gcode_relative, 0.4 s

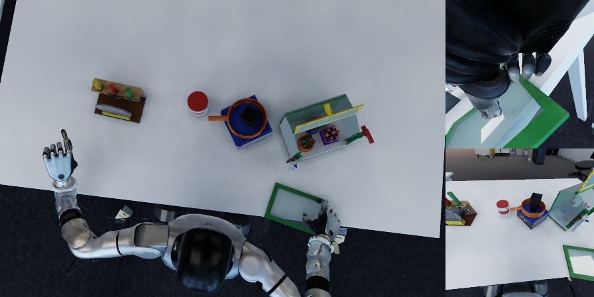R 164 -291 14, 31 51 -80, -82 56 4, 50, tips -16 -65 136, -16 -129 133, 0 -81 80, 14 -82 76, 29 -85 72. L 217 448 138, 93 27 -26, 28 -5 96, 53, tips -11 59 137, -13 126 133, -1 80 80, 14 84 74, 31 84 74. Camera 85 -33 1461, 14 3 -99, 20 -98 0

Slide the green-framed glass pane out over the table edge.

T1 G91 G1 X4.0 Y-12.9 Z-0.2 A0.2 B0.0 C9.8 S48.5
T2 G91 G1 X0.0 Y0.0 Z0.0 A0.0 B0.0 C0.0 S52.1
